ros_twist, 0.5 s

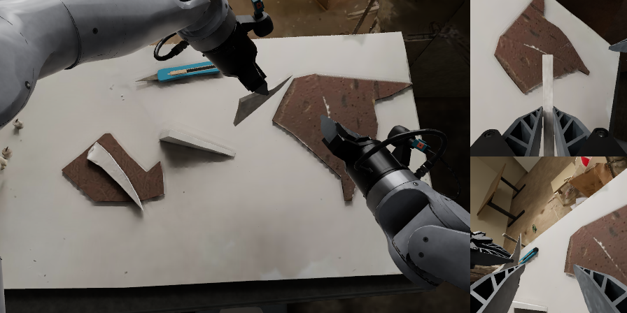R 368 -153 171, 78 34 -53, -13 -73 -67, 50. L 434 -37 149, -24 -48 -84, -81 -38 45, 9. Camera 145 -1 850, 25 1 -97, 0 -100 -1

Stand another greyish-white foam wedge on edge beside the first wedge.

right_twist: {linear: {x: 0.001, y: 0.002, z: 0.000}, angular: {x: 0.00, y: 0.00, z: 0.00}}
right_gripper: {position: 0.051}
left_twist: {linear: {x: -0.021, y: 0.118, z: -0.043}, angular: {x: 0.45, y: -0.42, z: -0.76}}
left_gripper: {position: 0.000}
